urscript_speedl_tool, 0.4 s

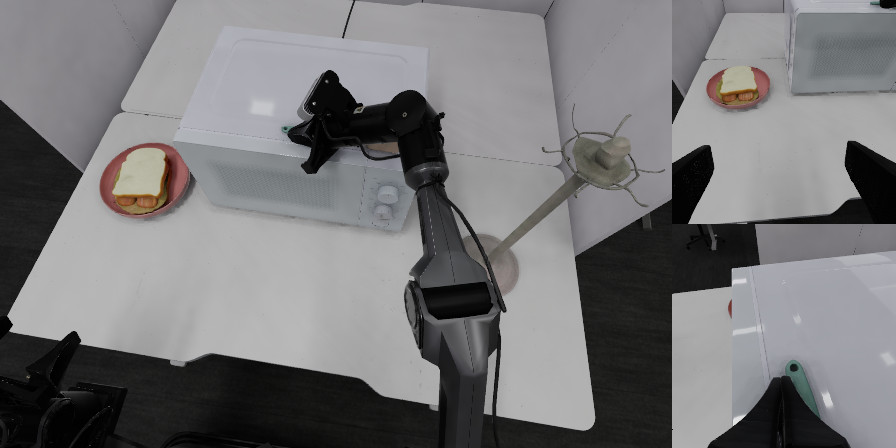R -69 515 418, -79 53 30, 37 2 93, 0. L -410 516 79, 20 47 86, 98 -3 -21, 100. Camera 783, 0 90 43, 100 0 0

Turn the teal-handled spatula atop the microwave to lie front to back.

speedl(in_tool([0.000, 0.004, 0.003, 0.00, 0.00, 0.01]), a=5) # right
rq_move(255) # right
speedl(in_tool([0.000, 0.000, 0.000, 0.00, 0.00, 0.00]), a=5) # left
rq_move(0) # left
